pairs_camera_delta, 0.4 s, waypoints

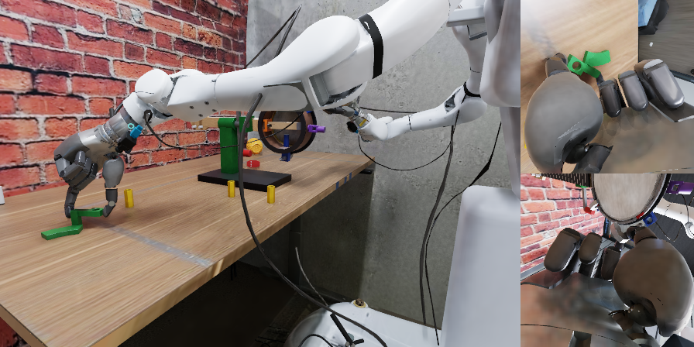R 211 -224 948, -80 41 -43, 50 86 -10, 10, tips -59 -153 225, -58 -171 225, -30 -140 134, -6 -137 139, 10 -146 127. L -349 77 593, 3 95 -30, -100 1 -6, 57, tips -67 138 220, -67 209 220, -28 153 120, -7 157 116, 12 161 110. Camera 242, 0 -98 -22

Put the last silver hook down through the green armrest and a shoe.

R: position x=+0 y=+0 z=+0 rotation rx=-0.1 ry=+0.1 rz=-0.1 grip=-10 thumb thumb_x=+0 thumb_y=+0 thumb_z=+0 index index_x=+0 index_y=+0 index_z=+0 middle middle_x=+0 middle_y=+0 middle_z=+0 | L: position x=+2 y=-37 z=-8 rotation rx=+0.4 ry=-0.2 rz=+0.3 grip=-43 middle middle_x=+0 middle_y=+0 middle_z=+0 ring ring_x=+0 ring_y=+0 ring_z=+0
